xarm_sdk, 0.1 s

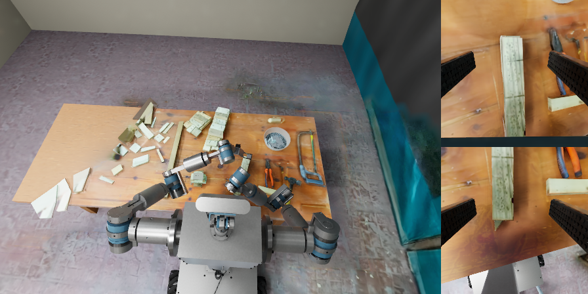R 328 -102 120, 36 -19 -92, -25 -96 10, 92. L 521 -108 124, 29 -33 -90, -25 -93 26, 93. Camera -159 -1 1385, 51 2 -86, 6 -100 1
right.set_servo_cartesian([327.8, -101.7, 120.2, 173.6, -22.9, -11.9])
right.set_gripper_position(836)
left.set_servo_cartesian([521.1, -108.3, 123.6, 163.5, -21.0, -9.3])
left.set_gripper_position(843)

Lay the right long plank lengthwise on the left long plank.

finish()
